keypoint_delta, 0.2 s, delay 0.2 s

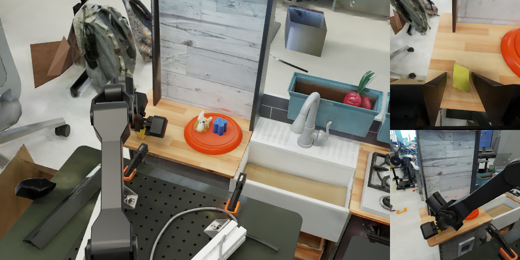R -156 951 1004, 17 80 57, 96 -1 -28, 48. Camera 982, 1 69 72, 100 -1 0

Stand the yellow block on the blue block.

R500500500509500497492500502
